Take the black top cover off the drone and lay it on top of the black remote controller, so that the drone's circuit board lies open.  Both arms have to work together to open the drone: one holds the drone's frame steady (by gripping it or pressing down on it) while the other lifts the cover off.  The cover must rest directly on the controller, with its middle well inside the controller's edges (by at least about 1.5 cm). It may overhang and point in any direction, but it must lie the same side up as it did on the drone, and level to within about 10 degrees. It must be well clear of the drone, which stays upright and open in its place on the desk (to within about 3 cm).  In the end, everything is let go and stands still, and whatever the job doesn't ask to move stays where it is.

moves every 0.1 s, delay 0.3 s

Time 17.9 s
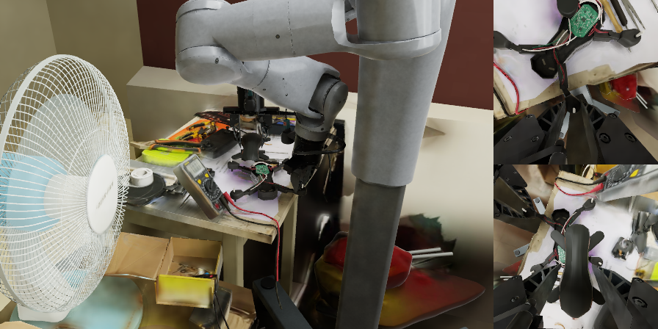C529 R506635511499597474400501507051e569553569 L536649479490599510567500575023e488548430

R494500511500503500490
R494500510500503500490
R493499512500504500490
R492499515500504500490
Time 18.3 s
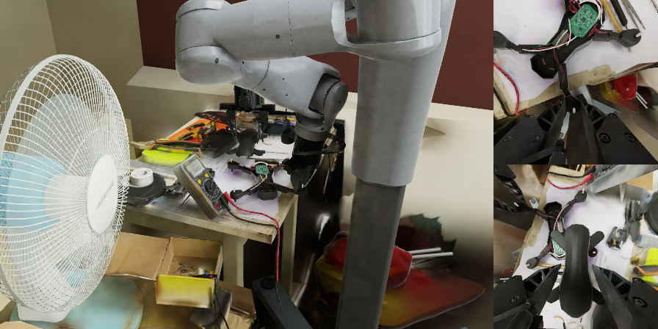C529 R503635516497597474401500512051e570553570 L536649479490599510567500575023e488548430

R492499515500504500490
R492500515500504500490
R492500514500504501490
R492499514500504501490
